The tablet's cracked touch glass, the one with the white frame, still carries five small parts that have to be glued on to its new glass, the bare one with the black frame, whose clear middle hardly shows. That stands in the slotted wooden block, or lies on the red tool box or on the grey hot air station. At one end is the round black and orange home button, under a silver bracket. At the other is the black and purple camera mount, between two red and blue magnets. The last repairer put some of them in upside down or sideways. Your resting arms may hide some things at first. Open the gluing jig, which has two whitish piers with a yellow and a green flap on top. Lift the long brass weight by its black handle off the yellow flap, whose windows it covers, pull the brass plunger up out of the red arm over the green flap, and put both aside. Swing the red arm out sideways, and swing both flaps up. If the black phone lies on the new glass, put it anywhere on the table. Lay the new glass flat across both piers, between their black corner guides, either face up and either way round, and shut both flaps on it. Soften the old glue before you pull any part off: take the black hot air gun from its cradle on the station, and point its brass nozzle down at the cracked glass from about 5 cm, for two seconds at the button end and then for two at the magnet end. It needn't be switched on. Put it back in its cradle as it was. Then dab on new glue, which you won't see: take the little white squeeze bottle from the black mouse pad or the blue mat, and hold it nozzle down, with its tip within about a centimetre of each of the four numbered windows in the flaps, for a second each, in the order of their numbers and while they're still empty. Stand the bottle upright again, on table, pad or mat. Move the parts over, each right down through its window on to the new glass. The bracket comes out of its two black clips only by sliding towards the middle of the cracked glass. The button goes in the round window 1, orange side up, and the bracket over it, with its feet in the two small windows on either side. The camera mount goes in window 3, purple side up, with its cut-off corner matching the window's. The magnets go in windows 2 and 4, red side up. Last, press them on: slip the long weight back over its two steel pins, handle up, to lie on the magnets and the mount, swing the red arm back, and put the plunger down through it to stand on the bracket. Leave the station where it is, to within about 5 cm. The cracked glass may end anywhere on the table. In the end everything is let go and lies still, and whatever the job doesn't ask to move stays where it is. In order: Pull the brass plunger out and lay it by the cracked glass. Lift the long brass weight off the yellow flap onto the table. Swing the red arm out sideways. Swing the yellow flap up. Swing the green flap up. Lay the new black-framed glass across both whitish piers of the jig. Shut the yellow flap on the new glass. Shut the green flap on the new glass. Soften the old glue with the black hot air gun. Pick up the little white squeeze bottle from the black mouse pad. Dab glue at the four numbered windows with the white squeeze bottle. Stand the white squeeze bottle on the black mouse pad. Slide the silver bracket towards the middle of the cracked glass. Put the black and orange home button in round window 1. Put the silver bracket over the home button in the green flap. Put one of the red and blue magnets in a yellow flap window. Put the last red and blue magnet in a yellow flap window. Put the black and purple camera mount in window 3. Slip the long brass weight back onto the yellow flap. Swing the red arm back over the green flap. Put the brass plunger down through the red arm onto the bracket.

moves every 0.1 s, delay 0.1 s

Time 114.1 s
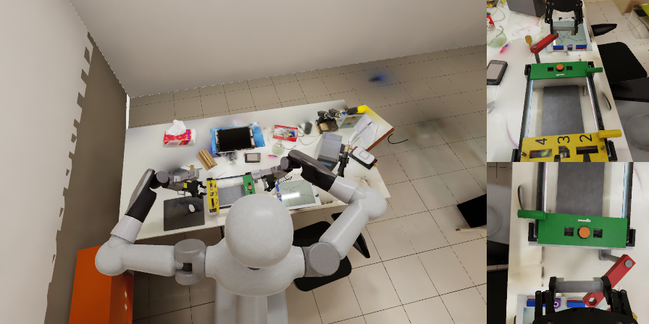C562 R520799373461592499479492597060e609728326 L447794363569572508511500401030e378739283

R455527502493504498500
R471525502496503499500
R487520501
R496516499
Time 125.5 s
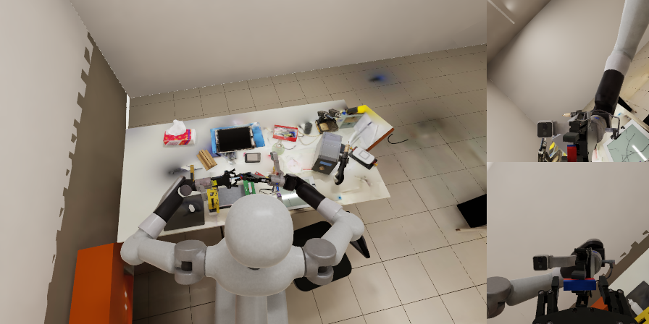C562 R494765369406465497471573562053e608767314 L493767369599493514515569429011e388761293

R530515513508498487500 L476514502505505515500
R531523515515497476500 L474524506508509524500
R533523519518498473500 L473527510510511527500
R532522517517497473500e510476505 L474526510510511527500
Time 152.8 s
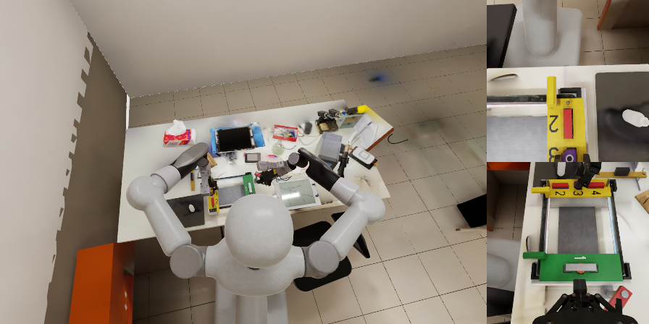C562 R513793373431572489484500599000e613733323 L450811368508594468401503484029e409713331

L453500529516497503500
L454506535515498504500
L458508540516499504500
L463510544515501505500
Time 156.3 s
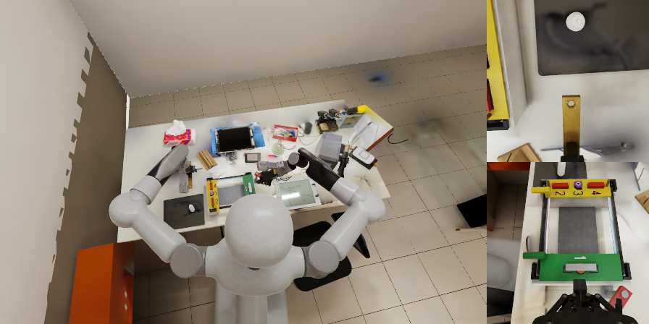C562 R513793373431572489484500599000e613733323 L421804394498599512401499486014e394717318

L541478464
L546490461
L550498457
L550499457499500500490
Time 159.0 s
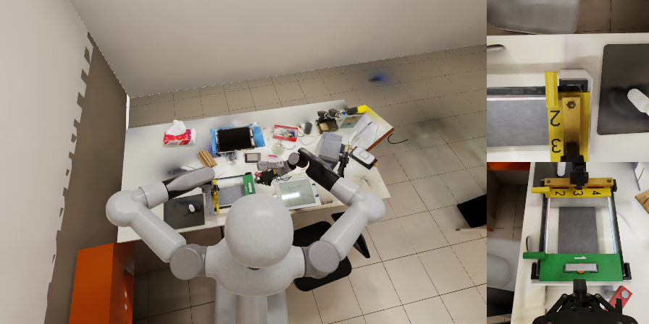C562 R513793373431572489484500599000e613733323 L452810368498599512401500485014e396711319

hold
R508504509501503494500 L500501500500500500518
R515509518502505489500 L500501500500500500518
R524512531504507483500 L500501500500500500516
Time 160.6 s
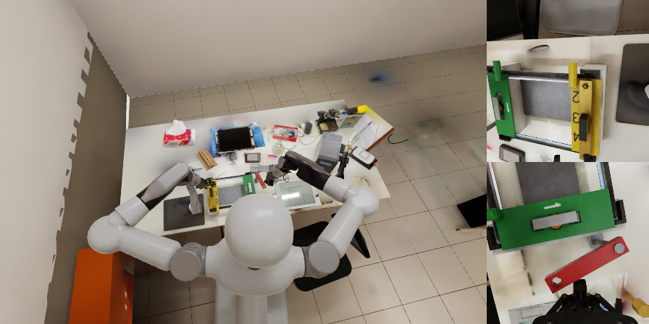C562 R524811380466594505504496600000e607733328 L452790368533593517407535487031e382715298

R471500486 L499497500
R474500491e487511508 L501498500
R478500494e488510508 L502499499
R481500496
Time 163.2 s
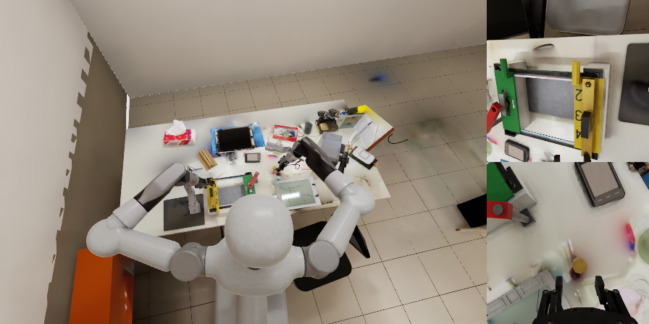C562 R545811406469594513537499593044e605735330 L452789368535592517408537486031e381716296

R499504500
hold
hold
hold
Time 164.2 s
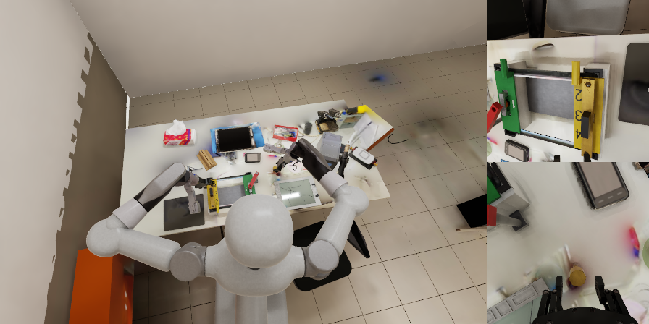C562 R542819408469594513537500593044e601740332 L452789368535592517408537486031e381716296

R494516501
R496510500500500501460
R498504500500500500460
R500500500500501500469
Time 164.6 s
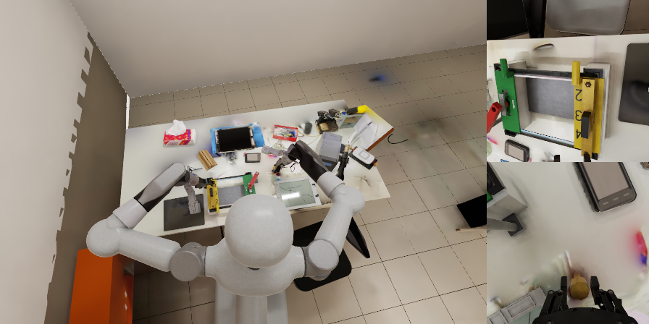C562 R541823408468594513537500593027e599742332 L452789368535592517408537486031e381716296

R500500500500501500477
R500500500500500500477
R500500500500500500477
R500489499
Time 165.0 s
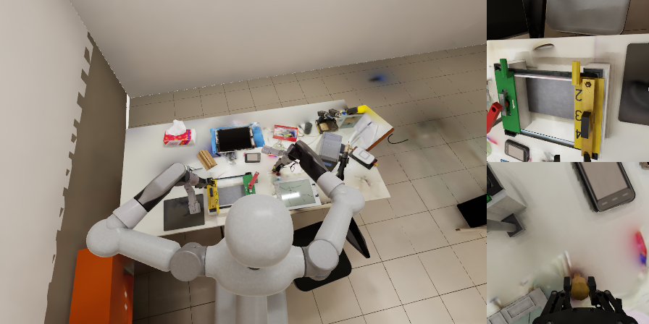C562 R541823408469594513538500593024e599742332 L452789368535592517408537486031e381716296

R499478498
R498460497
R497448496
R495441496
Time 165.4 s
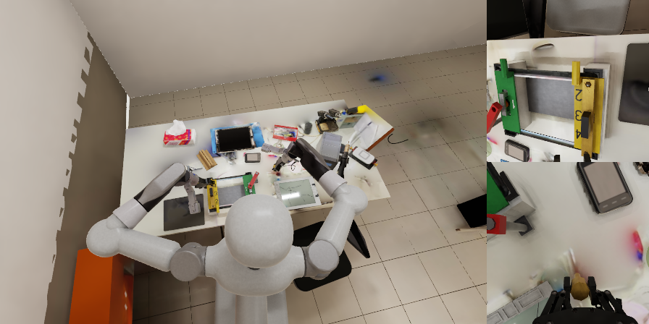C562 R540813406469594512538501593024e601738332 L452789368535592517408537486031e381716296

R495441495e507479497
R483449485e505485497
R472457476
R459474465
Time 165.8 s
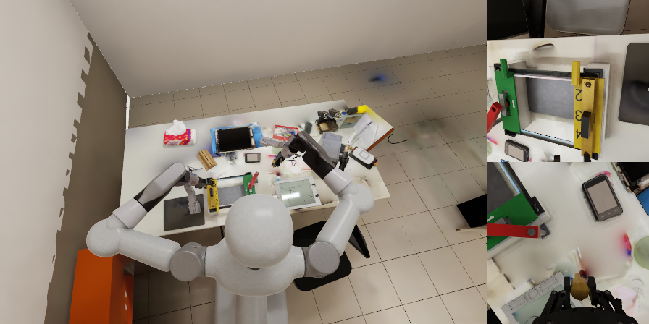C562 R535793401469594512538500592024e603731331 L452789368535592517408537486031e381716296

R454487461
R449498454500497501490
R451498455500497499490
R457500462
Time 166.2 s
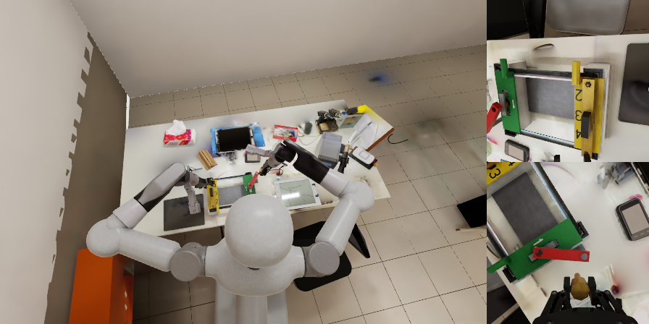C562 R516788385467594512538502593024e601727332 L452789368535592517408537486031e381716296

R461504465
R478512479
R493517492
R501513499e499493499
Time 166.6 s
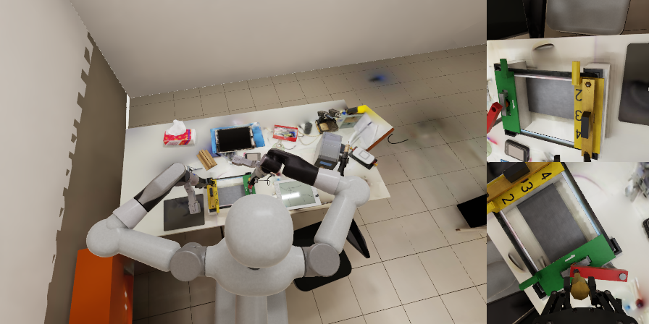C562 R503791375468594512537500593024e596722335 L452789368535592517408537486031e381716296

R500505498e499489499
R501498501
R500498500
hold
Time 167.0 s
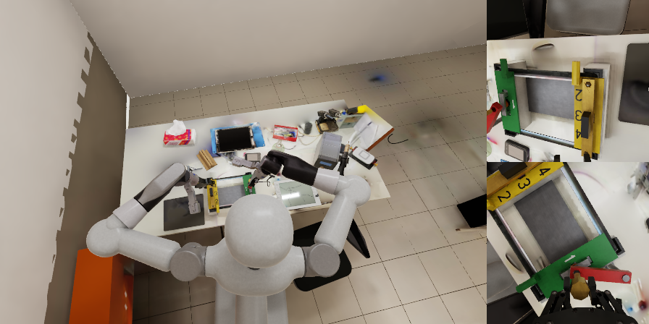C562 R504793374469594512537500593024e596721334 L452789368535592517408537486031e381716296

hold
R499501500
R499502500
R500504499e498487499
R500506500e497483499
R501506501
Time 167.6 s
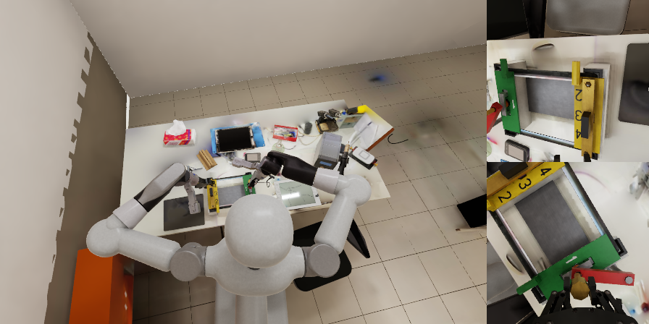C562 R503795374468594512537501593024e595719334 L452789368535592517408537486031e381716296

R500507500
R500511500
R500514500e495490500
R500512500e494486500
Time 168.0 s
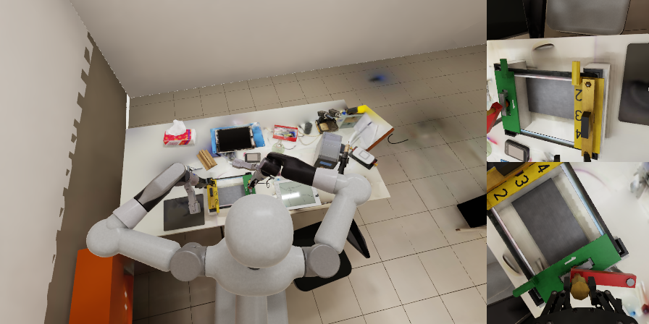C562 R503798374468594512537500593024e594717335 L452789368535592517408538486031e381716296

R501506500
R500503500
hold
hold
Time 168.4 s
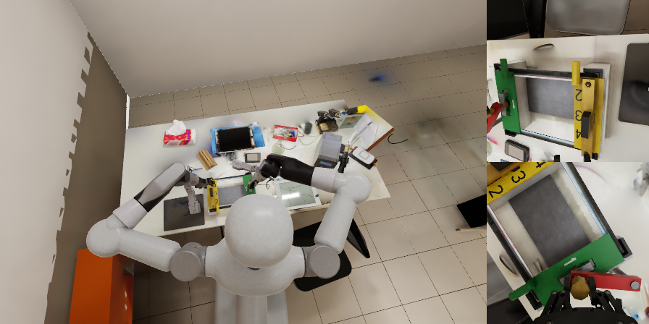C562 R503801374468594512537500593024e593715335 L452789368535592517408538486031e381716296

hold
hold
R500500500500500500523
R500500500500500500523
R500500500500500500520
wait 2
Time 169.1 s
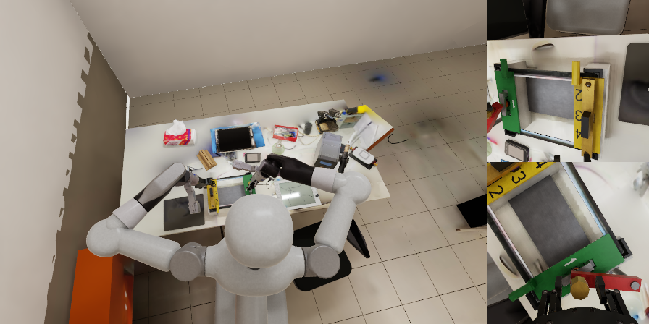C562 R503801374468594512537500593045e593715335 L452789368535592517408538486031e381716296

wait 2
R502494499
R504488499
R513481498
R520477497e516478485
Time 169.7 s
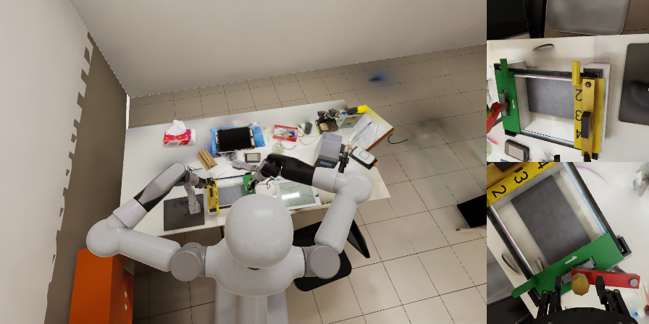C562 R504798373468594512536500593046e594713333 L452789368535592517408538486031e381716296

R525474498e518475481
R526473499
R521479500
R515486499
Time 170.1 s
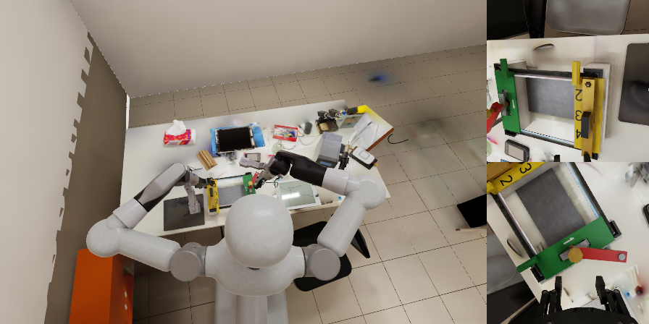C562 R513789372468594512536500593046e600706328 L452789368535592517408538486031e381716296

R508493499e504489492
R504497500e500491496
R501498501
R500500500
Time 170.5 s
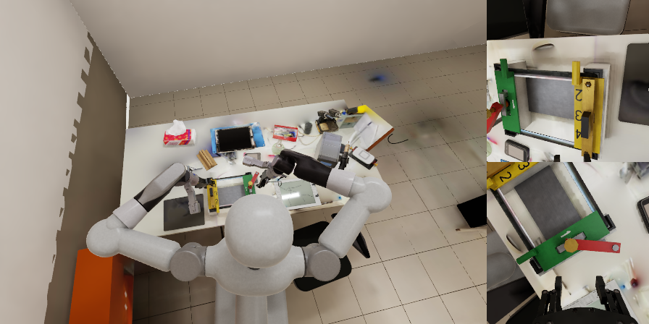C562 R516786372468594513537500593046e602703325 L452789368535592517408538486031e381716296

hold
hold
hold
hold
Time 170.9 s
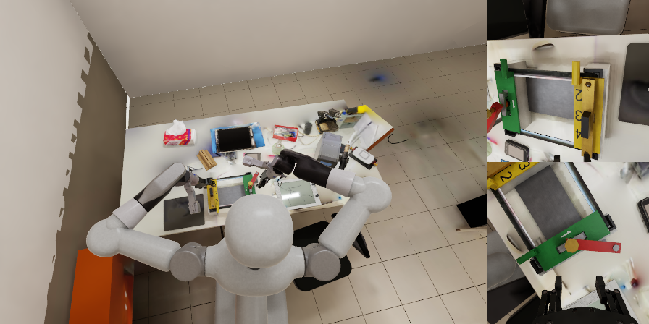C562 R516787372468594512537500593046e602703325 L452789368535592517408538486031e381716296

hold
hold
hold
hold
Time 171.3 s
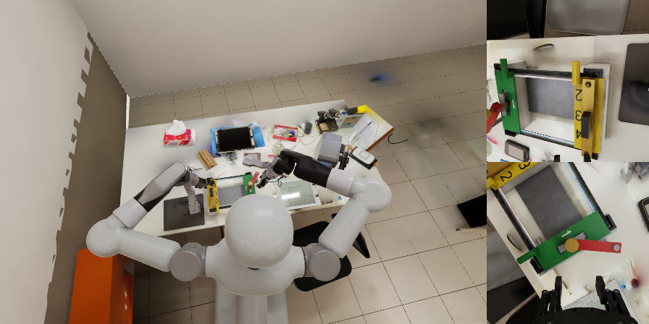C562 R516787371468594512537500593046e602703325 L452789368535592517408538486031e381716296

hold
hold
hold
hold
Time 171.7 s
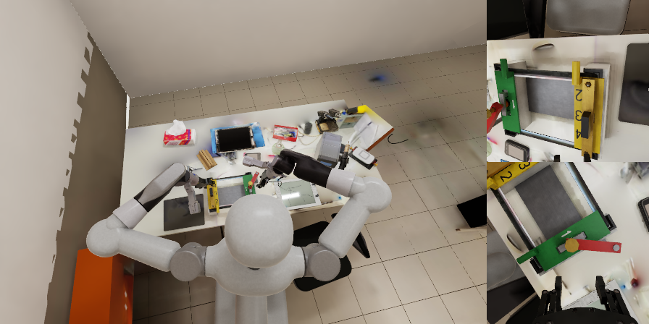C562 R516787371468594512537500593046e602703325 L452789368535592517408538486031e381716296

done
